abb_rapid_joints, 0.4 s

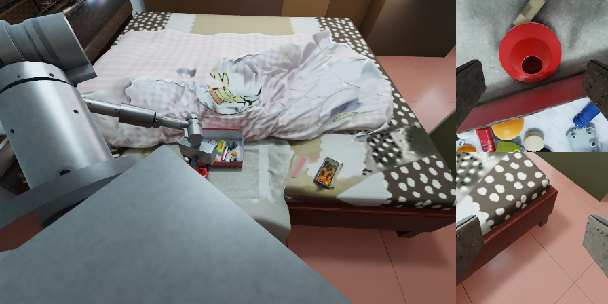R joints 113 -101 -66 -78 10 51 -5, 729 -409 272, 74 -1 -68, -1 -100 0, 78. L joints 85 72 -56 -82 -38 62 124, 396 516 65, 0 1 -100, -35 94 1, 78. Torso joints 199. Base. Head 42 53. Camera 68 41 914, 45 41 -80, 67 -74 0
T_ROB_R: MoveAbsJ [113.0,-101.2,-66.3,-78.5,9.8,51.3,-5.3], vmax, fine, tool0;
T_ROB_R: g_MoveTo 77.9;
T_ROB_L: MoveAbsJ [84.7,72.1,-55.6,-82.0,-38.0,61.7,124.1], vmax, fine, tool0;
T_ROB_L: g_MoveTo 77.9;
Set_torso [199.0];
Set_base [0.0,0.0,0.0];
Set_head [41.8,53.0];

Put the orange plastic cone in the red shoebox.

T_ROB_L: MoveAbsJ [83.6,72.9,-53.9,-78.9,-38.6,59.4,128.6], vmax, fine, tool0;
T_ROB_L: g_MoveTo 77.6;
Set_head [41.7,53.0];
